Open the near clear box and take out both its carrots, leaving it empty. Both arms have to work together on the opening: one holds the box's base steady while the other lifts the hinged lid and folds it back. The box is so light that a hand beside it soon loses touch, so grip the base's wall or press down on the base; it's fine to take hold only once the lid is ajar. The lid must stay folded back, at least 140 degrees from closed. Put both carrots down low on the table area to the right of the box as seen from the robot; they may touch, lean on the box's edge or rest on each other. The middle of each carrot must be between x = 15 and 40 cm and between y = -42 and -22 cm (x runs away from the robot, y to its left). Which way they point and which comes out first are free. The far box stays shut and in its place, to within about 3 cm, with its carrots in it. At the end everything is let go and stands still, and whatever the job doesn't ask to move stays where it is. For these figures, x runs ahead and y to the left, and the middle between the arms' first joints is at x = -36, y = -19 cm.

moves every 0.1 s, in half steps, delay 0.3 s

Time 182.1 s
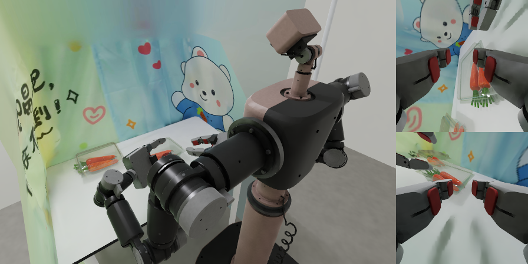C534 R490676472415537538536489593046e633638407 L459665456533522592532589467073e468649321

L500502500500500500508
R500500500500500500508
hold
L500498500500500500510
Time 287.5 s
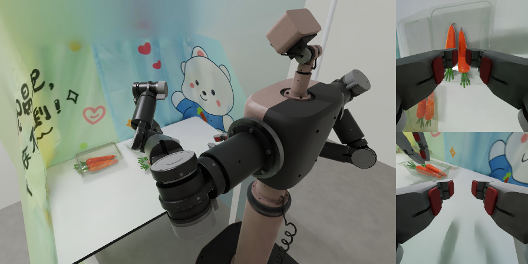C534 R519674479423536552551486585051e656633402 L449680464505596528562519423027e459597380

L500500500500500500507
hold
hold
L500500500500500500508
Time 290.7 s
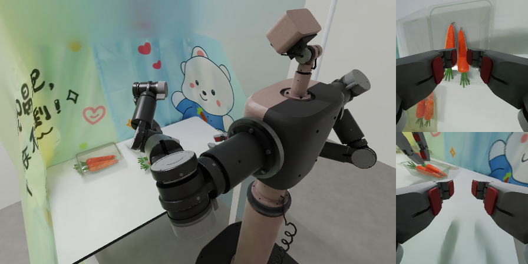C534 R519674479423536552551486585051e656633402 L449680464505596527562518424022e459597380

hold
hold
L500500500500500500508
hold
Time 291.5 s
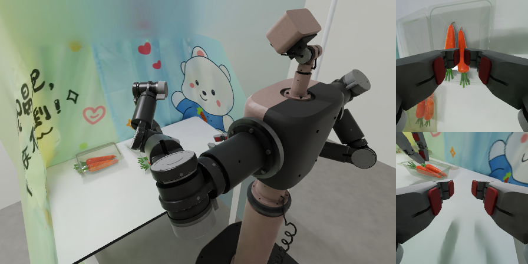C534 R519674479423536552551486585051e656633402 L448680464505596527562518424025e459597380

L500500500500500500510
hold
hold
L500500500500500500508
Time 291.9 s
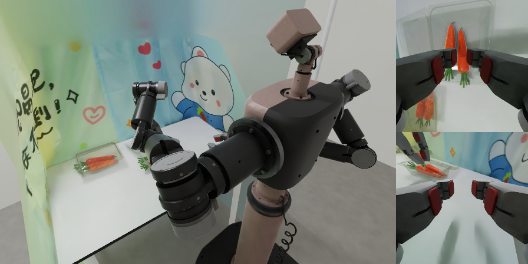C534 R519674479423536552551486585051e656633402 L448680464505596527562518424027e459597380

hold
hold
L500500500500500500508
hold
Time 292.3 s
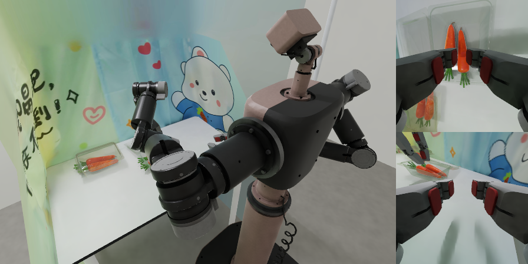C534 R519674479423536552551486585051e656633402 L448680464505596527562518424022e459597380

hold
L500500500500500500506
hold
hold
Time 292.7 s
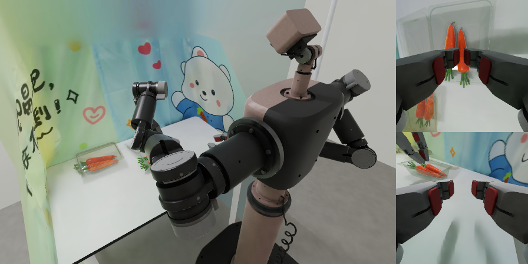C534 R519674479423536552551486585051e656633402 L448680464505596527562518424023e459597380

L500500500500500500506
hold
hold
L500500500500500500506
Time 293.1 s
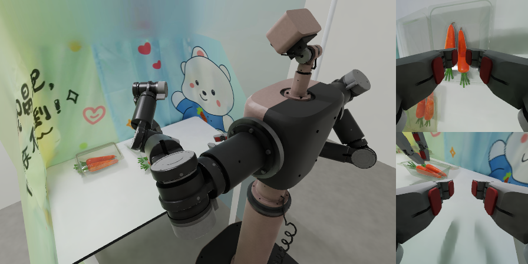C534 R519674479423536552551486585051e656633402 L448680464505596527562518424028e459597380

L500500500500500500506
hold
hold
L495506497500496498525
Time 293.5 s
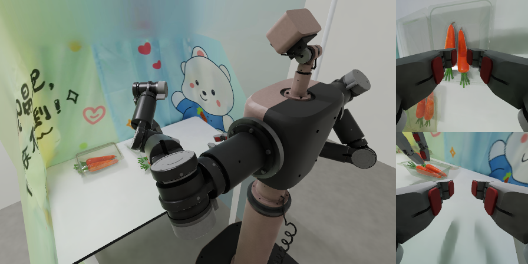C534 R519674479423536552551486585051e656633402 L448680464505596527562518424023e459597380

L490510492499492496517
L489512490499492496506
L489512488497492497500
L491514490497492497500
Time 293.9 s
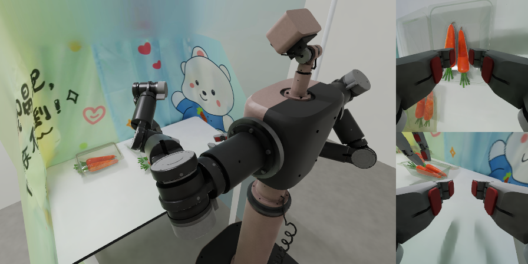C534 R519674479423536552551486585051e656633402 L448681463505596527564518425045e458597380

L492514492497492497505
L492514494500494498507
L492516492500494498500
L495512495
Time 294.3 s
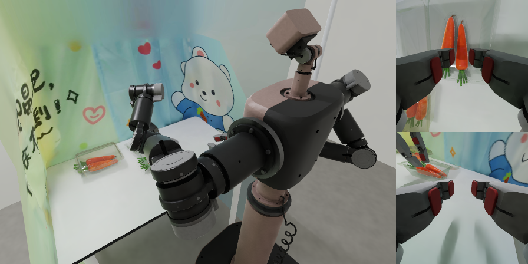C534 R519674479423536552551486585051e656633402 L446684461506596526568514429048e457598379

L497512497498498499505
L500516498
L500516498500500500506
L500512500
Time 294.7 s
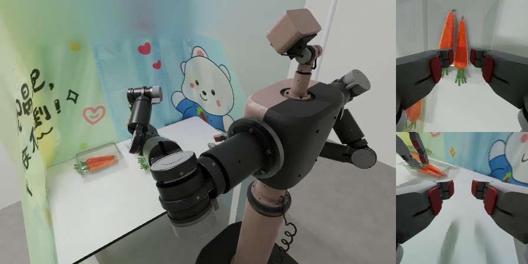C534 R519674479423536552551486585051e656633402 L444687460507597525571513431037e457600379

L503512497
L503510495498500499506
L503510495
L503506497498500499500
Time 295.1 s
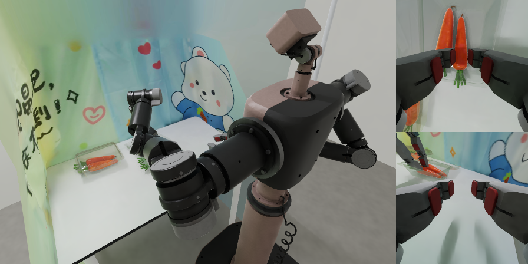C534 R519674479423536552551486585051e656633402 L445689461507596526571513431040e457600379

L505508497500500498505
L503508495500498498506
L503508495
L501506498
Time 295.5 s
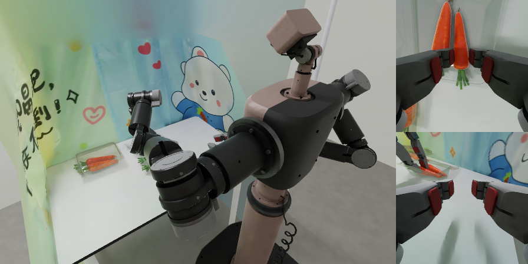C534 R519674479423536552551486585051e656633402 L445691460508597525571512430046e458600379

L500506500500500498509e501490504
L500508498e501490504
L500506498
L502504500
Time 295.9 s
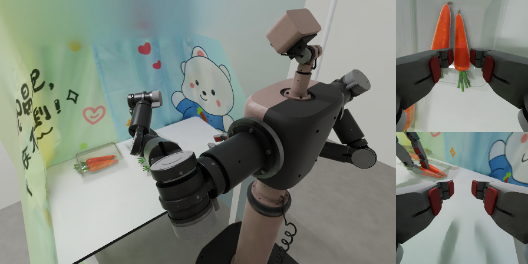C534 R519674479423536552551486585051e656633402 L446692459509597524572511431045e458601379

L500504500498500500508
L500506500498500500505
L500504500e497506497
Le495510495
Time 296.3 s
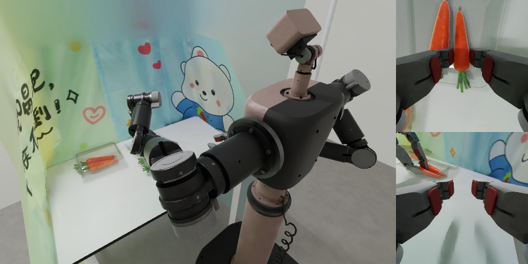C534 R519674479423536552551486585051e656633402 L446693459509597523572510431042e458600379

L500504500e495512495
L500504500e497514495
L500506498e497514495
L500506500e497514495
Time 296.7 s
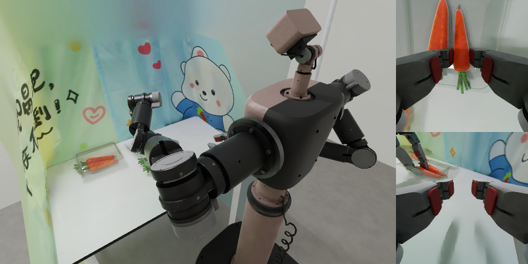C534 R519674479423536552551486585051e656633402 L446694459509597523572509431041e458599379

L500506500e497512495
Le497512495
Le497514495
L500500500
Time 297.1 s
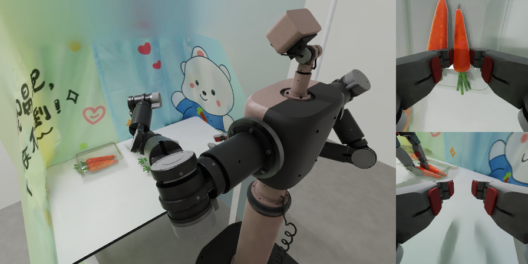C534 R519674479423536552551486585051e656633402 L446695459510597523572509431042e458599379

hold
hold
hold
hold
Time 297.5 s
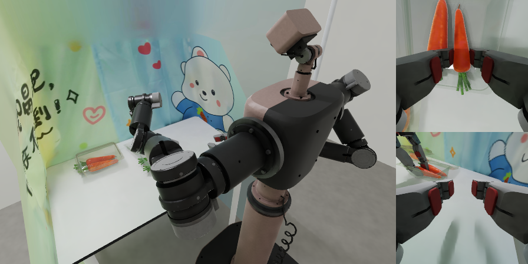C534 R519674479423536552551486585051e656633402 L446695459509597523572509431043e458599380

L500502500500500500495
L500502500500500500495
L500500500500500500510
L500500498500500500506
hold
